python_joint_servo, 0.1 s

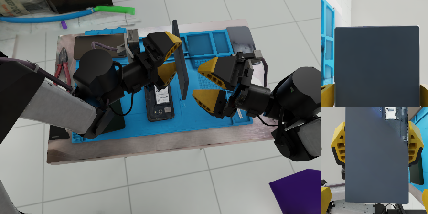R joints 23 110 27 82 -48 90, 303 -44 139, 32 95 -1, -2 0 -100, 93. L joints -30 117 39 77 27 -91, 374 12 136, 56 -83 -1, 2 0 100, 80. Camera 66 31 556, 40 2 -92, 3 -100 -1
right.servo_j([0.406, 1.925, 0.468, 1.430, -0.839, 1.565])
right.gripper.move(0.093)
left.servo_j([-0.519, 2.042, 0.683, 1.343, 0.465, -1.587])
left.gripper.move(0.080)

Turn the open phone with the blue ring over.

right.gripper.move(0.094)
left.gripper.move(0.040)
